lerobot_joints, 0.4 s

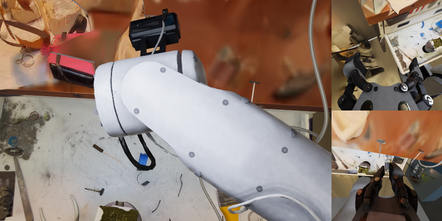R joints 31 -57 -13 -96 9 48 86, 447 -137 354, 19 -7 -98, 23 -97 11, 11. L joints 122 -64 -163 -130 -2 -40 -81, 252 442 358, 74 -31 -60, -38 -92 0, 121. Camera 305 -179 998, 20 11 -97, 9 -99 -9
{"right_j1.pos": 31.2, "right_j2.pos": -57.4, "right_j3.pos": -13.1, "right_j4.pos": -95.8, "right_j5.pos": 8.7, "right_j6.pos": 48.3, "right_j7.pos": 85.9, "right_grip.pos": 9, "left_j1.pos": 122.1, "left_j2.pos": -64.4, "left_j3.pos": -163.2, "left_j4.pos": -130.2, "left_j5.pos": -2.2, "left_j6.pos": -39.6, "left_j7.pos": -80.8, "left_grip.pos": 100}

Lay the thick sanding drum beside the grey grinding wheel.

{"right_j1.pos": 29.6, "right_j2.pos": -60.8, "right_j3.pos": -15.2, "right_j4.pos": -79.7, "right_j5.pos": 15.1, "right_j6.pos": 44.5, "right_j7.pos": 85.6, "right_grip.pos": 0, "left_j1.pos": 122.1, "left_j2.pos": -64.4, "left_j3.pos": -163.2, "left_j4.pos": -130.2, "left_j5.pos": -2.2, "left_j6.pos": -39.6, "left_j7.pos": -80.8, "left_grip.pos": 100}
